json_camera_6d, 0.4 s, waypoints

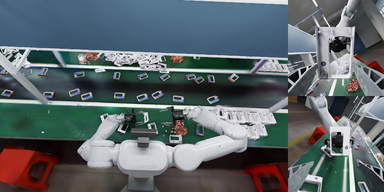R 130 153 1124, -96 12 24, -11 -99 5, 82. L 11 157 1159, 96 -12 -24, 11 99 -5, 63. Camera 1258, 3 -52 -85
{"right": {"position": [0.130, 0.153, 1.124], "rotation": [-0.249, -0.022, -0.968, -0.112, -0.992, 0.052], "gripper": 0.082}, "left": {"position": [0.011, 0.157, 1.159], "rotation": [-0.247, -0.021, -0.969, 0.112, 0.992, -0.050], "gripper": 0.063}}

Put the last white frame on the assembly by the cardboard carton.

{"right": {"position": [0.049, 0.150, 1.124], "rotation": [-0.248, -0.022, -0.968, -0.114, -0.992, 0.052], "gripper": 0.083}, "left": {"position": [0.010, 0.157, 1.159], "rotation": [-0.246, -0.019, -0.969, 0.113, 0.992, -0.048], "gripper": 0.052}}
